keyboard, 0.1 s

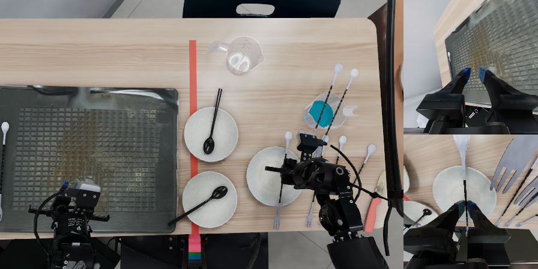R 248 808 -35, -14 99 2, 98 15 -15, 4. L -273 736 -64, -30 68 67, 79 57 -24, 16. Camera 857, 4 100 7, 100 -4 0

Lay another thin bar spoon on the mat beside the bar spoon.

R> a23 r3 w9 i1 e3 j3 x4 L> d24 r7 w4 e2 j1 z5
